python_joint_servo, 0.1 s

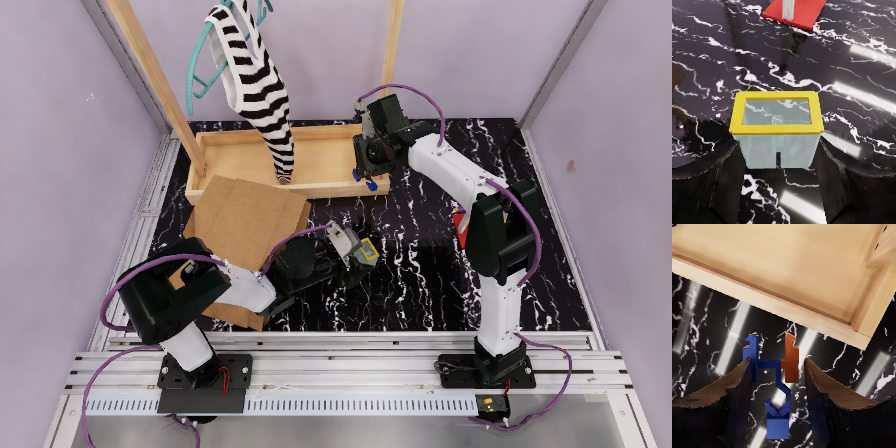R joints 26 119 103 -37 -6 6, 455 -50 140, 49 38 -78, 42 -89 -16, 41. L joints -52 97 27 60 11 1, 238 -47 96, 44 -88 -18, -89 -46 3, 54. Camera -118 7 853, 51 2 -86, 0 -100 -2
right.servo_j([0.461, 2.070, 1.801, -0.646, -0.105, 0.099])
right.gripper.move(0.041)
left.servo_j([-0.915, 1.701, 0.466, 1.049, 0.190, 0.013])
left.gripper.move(0.054)

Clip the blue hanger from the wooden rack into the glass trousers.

right.servo_j([0.440, 1.994, 1.717, -0.738, -0.132, 0.200])
right.gripper.move(0.000)
left.servo_j([-0.940, 1.810, 0.511, 1.175, 0.268, 0.029])
left.gripper.move(0.014)
